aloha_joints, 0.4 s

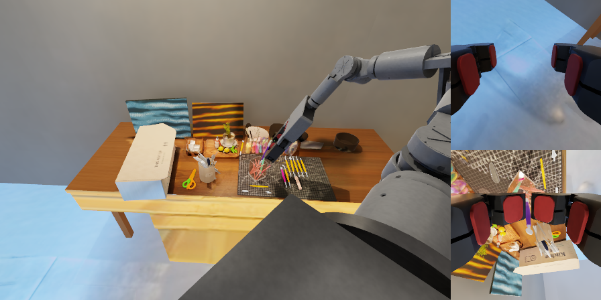R joints 1 0 156 74 -63 51 128, 520 -678 168, 37 17 -91, -41 91 0, 2. L joints -82 -91 107 -96 21 45 -28, 702 411 -63, 73 0 -68, 2 -100 2, 106. Torso joints 570. Base. Head -43 39. Camera 116 -39 790, 57 -53 -63, -68 -73 0
[-1.435, -1.597, 1.861, -1.674, 0.371, 0.779, -0.496, 1.00, 0.010, 0.004, 2.728, 1.288, -1.095, 0.890, 2.228, 0.02, 0.570, 0.000, 0.000, 0.000, -0.750, 0.680]

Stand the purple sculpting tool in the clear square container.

[-1.435, -1.597, 1.861, -1.674, 0.371, 0.779, -0.496, 1.00, -0.060, 0.030, 2.662, 1.275, -0.998, 0.774, 2.156, 0.00, 0.570, 0.000, 0.000, 0.001, -0.751, 0.679]
